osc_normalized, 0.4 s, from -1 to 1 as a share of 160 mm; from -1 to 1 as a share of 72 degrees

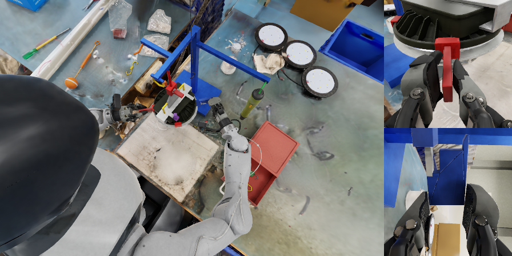R 576 -61 156, 48 88 -4, 1 4 100, 39. L 353 173 154, 72 -69 6, -69 -72 1, 10. Camera 190 -218 992, 25 18 -95, 58 -81 0

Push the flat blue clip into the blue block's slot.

[-0.023, 0.025, -0.010, 0.000, 0.000, 0.000, 1.00, 0.000, 0.000, 0.000, 0.000, 0.000, 0.000, 1.00]
